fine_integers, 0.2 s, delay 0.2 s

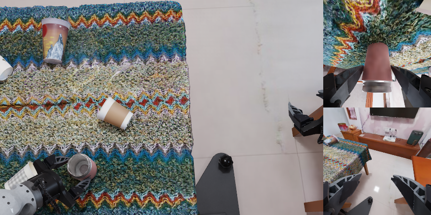R 359 -419 187, 76 29 -58, 35 -94 0, 79. L 239 176 66, 45 -53 -72, 77 64 0, 66. Camera 95 -40 1097, 28 -2 -96, -6 -100 0
35869,-41938,18740,-26124,-4729,-13455,7880,23868,17558,6570,10249,21830,-4112,6622

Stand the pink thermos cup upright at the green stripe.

35869,-41938,18740,-26124,-4729,-13455,7880,23809,17509,6498,10221,21810,-4184,7880
